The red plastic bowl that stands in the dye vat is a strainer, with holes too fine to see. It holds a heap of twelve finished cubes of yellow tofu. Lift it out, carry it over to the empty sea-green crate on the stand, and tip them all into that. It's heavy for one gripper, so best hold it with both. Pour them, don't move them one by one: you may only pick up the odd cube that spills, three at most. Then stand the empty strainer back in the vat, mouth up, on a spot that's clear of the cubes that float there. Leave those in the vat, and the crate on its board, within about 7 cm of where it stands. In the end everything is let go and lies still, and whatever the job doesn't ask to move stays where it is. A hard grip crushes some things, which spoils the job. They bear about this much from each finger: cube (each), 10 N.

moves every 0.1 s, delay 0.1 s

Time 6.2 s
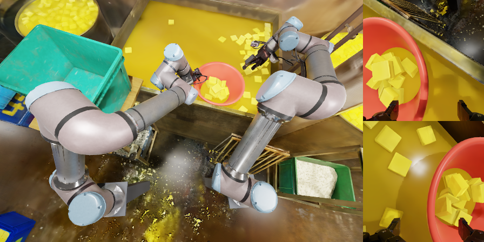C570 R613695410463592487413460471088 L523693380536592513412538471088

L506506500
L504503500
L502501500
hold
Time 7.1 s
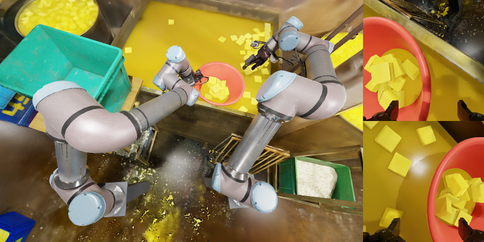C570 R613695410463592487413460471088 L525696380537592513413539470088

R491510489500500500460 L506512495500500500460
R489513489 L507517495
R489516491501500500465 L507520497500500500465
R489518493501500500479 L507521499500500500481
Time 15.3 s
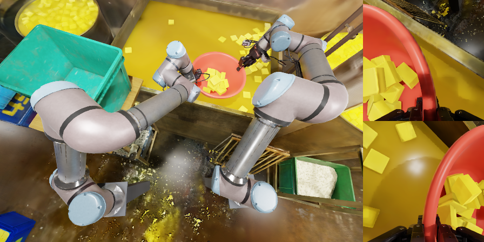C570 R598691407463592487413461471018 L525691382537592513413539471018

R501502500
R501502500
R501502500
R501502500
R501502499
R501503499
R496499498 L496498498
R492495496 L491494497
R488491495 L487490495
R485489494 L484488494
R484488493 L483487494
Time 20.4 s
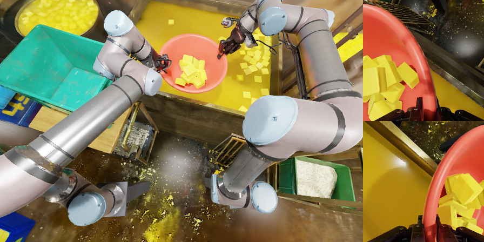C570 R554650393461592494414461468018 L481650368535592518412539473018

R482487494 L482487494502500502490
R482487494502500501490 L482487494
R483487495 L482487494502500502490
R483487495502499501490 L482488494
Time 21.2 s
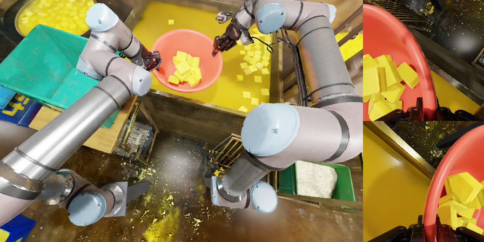C570 R545642390460591496414461467018 L473642365534591522412539475018

R483486494 L482487494
R483487494502500501490 L482488494502500502490
R483487495502500501490 L482488495
R483487495503500501490 L482488495502500502490
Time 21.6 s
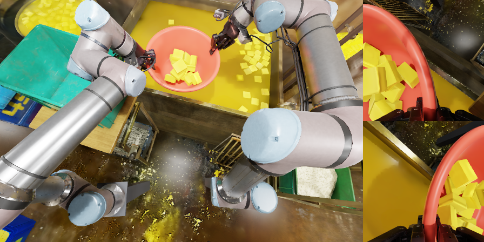C570 R541638388459591499414461466018 L468638364534591524411539476018

R483487495 L482488495
R483486495 L482487494502500501490
R483486495503500500490 L482487494503500501490
R482486495 L482487494503500501490
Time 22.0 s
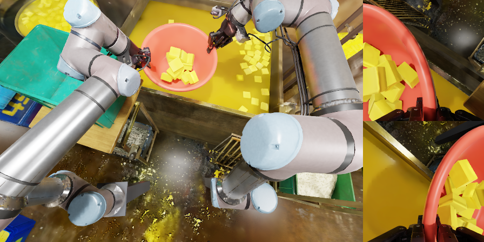C570 R537634387458591501415461465018 L464634363533591526411539476018

R483486495503500501490 L482487494503500501490
R483486495 L482487494503500502490
R483486495503500501490 L483487495
R483486495 L483487495
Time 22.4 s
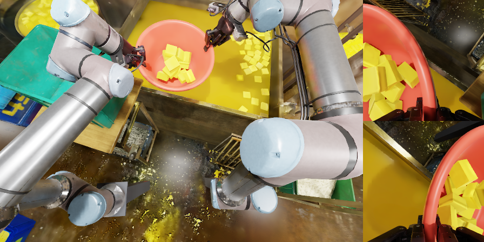C570 R532630386458591503415461464018 L460630361532590528411539477018

R483486495503500501490 L482487495502500502490
R483486495 L482487495
R482485496503500501490 L482486495503500501490
R482485496503500501490 L482486495
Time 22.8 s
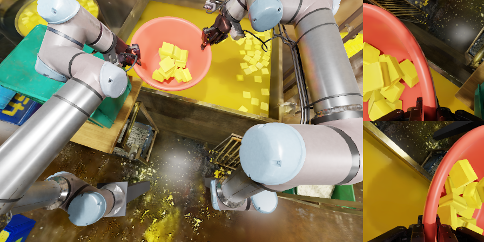C570 R528627384457590505415461463018 L455627360531590530410538478018

R482485496503500501490 L482486495503500501490
R483486496 L483486495
R483486496503500501490 L483487495502500501490
R483486495 L483487495502500501490
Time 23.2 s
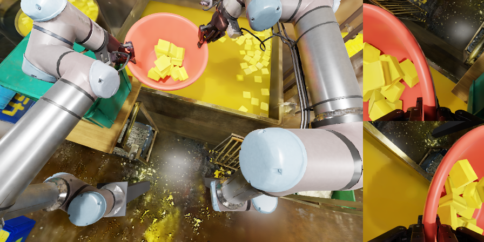C570 R524623383456590507416462462018 L451623359531590532410538479018

R483486496 L483486495502500502490
R483485496503500501490 L483486495503500502490
R483485496 L483486495503500502490
R483485496503500501490 L483486495
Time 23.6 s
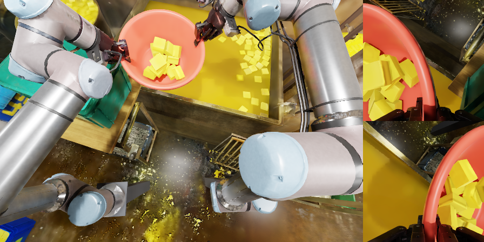C570 R520619382456589508416462462018 L447619357530589534410538480018

R482485495 L482486495
R482485495503500501490 L482485495502500501490
R483485496 L483486495
R483485496 L483486495502500501490
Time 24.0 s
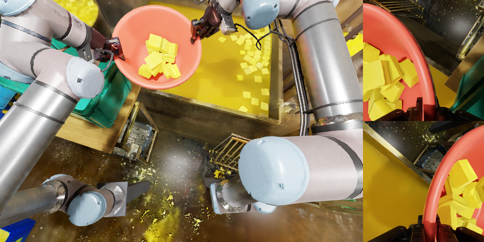C570 R515615380455589510416462461018 L443615356529589536409538480018

R483485496503500501490 L483486495
R483485496 L483486495502500501490
R483485496 L483486495502500501490
R483485496503500501490 L483485495502500501490
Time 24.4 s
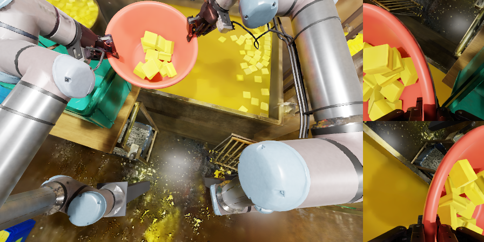C570 R511611379454588512416462460018 L438611355529588537409537481018

R483485496 L483485495502500501490
R482485496 L482485495502500501490
R483485496503500500490 L483486495
R483485496 L483486495502500501490
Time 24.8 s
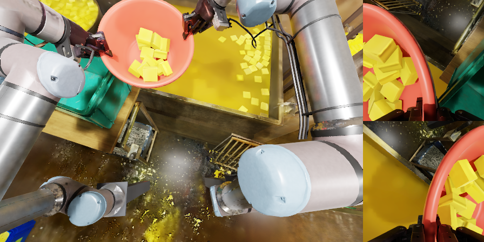C570 R507607378454587514417462459018 L434607353528588539409537482018

R483486496 L483486495
R483485496502500500490 L483486495502500501490
R483486496 L483486495
R483486496502500501490 L483486495
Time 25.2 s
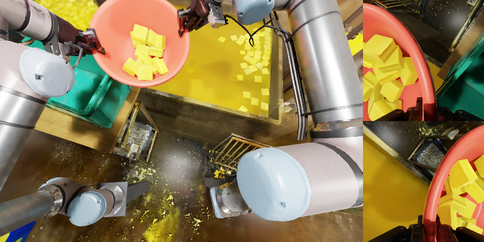C570 R502603376454587516417463459018 L430603352527587541409537482018

R483487496 L483486495502500501490
R483487496 L483486496
R483486496502500501490 L483486496
R482487496 L482486496
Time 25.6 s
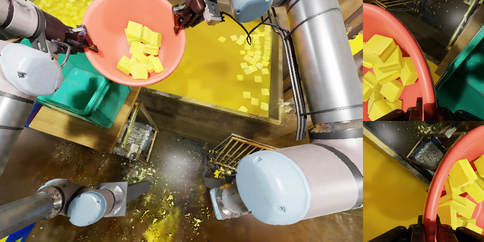C570 R498599375453587517417463458018 L425599351527587542409537483018

R482488497 L482487496501500501490
R481488497 L482487496
R481488497501500500490 L481487496
R481489497 L481487496501500501490
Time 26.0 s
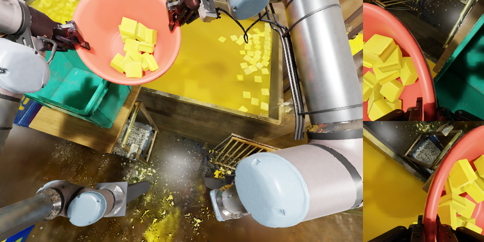C570 R494595374452586518417463458018 L421596349527586543408537483018

R481489497 L481487496
R481489498501500500490 L482487497
R481490498 L481488498501500500490
R480491499 L480489498
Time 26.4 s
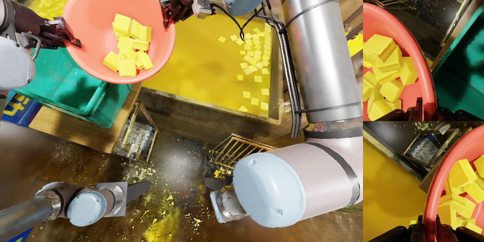C570 R489591373452586519417463457018 L416592348526586544408536483018

R479492500 L480490499
R479493500 L479491500501500500490
R478495502 L479493501
R478497503500500500490 L478495503
